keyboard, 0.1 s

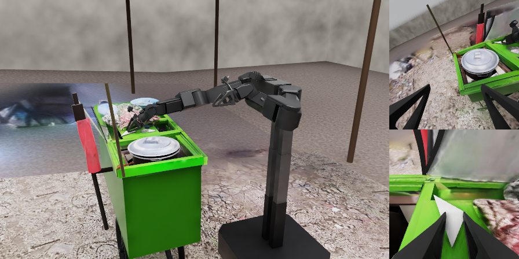R -381 681 1864, -74 60 -31, -37 2 93, 33. L 110 453 1600, -87 37 -32, -20 31 93, 99. Camera 702, 0 34 94, 100 0 0

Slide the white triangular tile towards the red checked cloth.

R> x1
